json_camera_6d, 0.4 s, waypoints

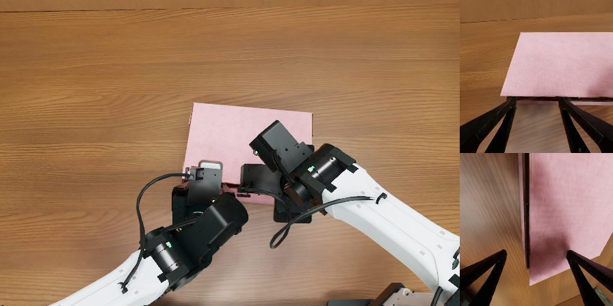R 114 60 815, 0 10 100, 5 -99 10, 88. L -45 68 815, 6 -48 87, 100 9 -1, 60. Camera 902, 0 -35 -94
{"right": {"position": [0.114, 0.060, 0.815], "rotation": [-0.999, -0.047, 0.007, 0.048, -0.994, 0.096], "gripper": 0.088}, "left": {"position": [-0.045, 0.068, 0.815], "rotation": [0.073, -0.872, -0.484, 0.996, 0.091, -0.013], "gripper": 0.060}}

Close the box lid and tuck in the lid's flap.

{"right": {"position": [0.115, 0.061, 0.819], "rotation": [-0.999, -0.050, 0.016, 0.051, -0.993, 0.102], "gripper": 0.088}, "left": {"position": [-0.043, 0.066, 0.814], "rotation": [0.063, -0.868, -0.493, 0.997, 0.080, -0.014], "gripper": 0.060}}
